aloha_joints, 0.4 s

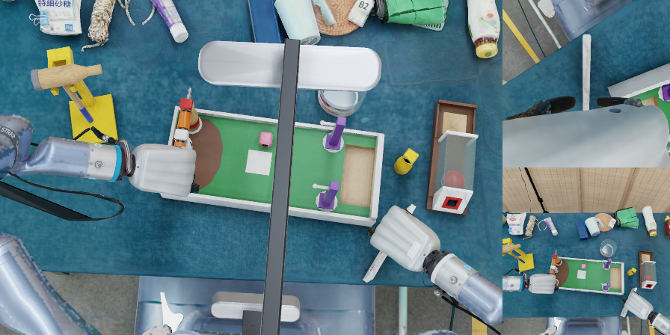R joints 25 -57 -8 -110 -108 55 -43, 243 -248 89, 7 -5 -100, 49 87 0, 27, tips -6 96 116, -22 116 143, -25 79 89, -39 79 74, -58 82 68. L joints -65 -57 14 -81 136 66 -5, 322 167 146, 0 4 -100, -9 -100 -4, 43, tips 5 91 126, 24 126 146, 24 77 86, 39 75 74, 56 75 66. Camera 32 7 1244, 28 2 -96, 6 -100 0
[-1.129, -0.995, 0.242, -1.415, 2.366, 1.152, -0.085, 0.42, 0.005, 0.091, 0.126, 0.024, 0.126, 0.146, 0.024, 0.077, 0.086, 0.039, 0.075, 0.074, 0.056, 0.075, 0.066, 0.429, -0.987, -0.141, -1.917, -1.892, 0.967, -0.756, 0.26, -0.006, 0.096, 0.116, -0.022, 0.116, 0.143, -0.025, 0.079, 0.089, -0.039, 0.079, 0.074, -0.058, 0.082, 0.068]

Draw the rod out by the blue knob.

[-1.109, -1.044, 0.239, -1.383, 2.361, 1.143, -0.066, 0.03, 0.003, 0.096, 0.120, 0.024, 0.117, 0.143, 0.024, 0.077, 0.086, 0.039, 0.075, 0.074, 0.056, 0.075, 0.066, 0.429, -0.987, -0.141, -1.917, -1.892, 0.967, -0.756, 0.32, -0.006, 0.096, 0.115, -0.022, 0.116, 0.143, -0.025, 0.079, 0.089, -0.039, 0.079, 0.074, -0.058, 0.082, 0.068]
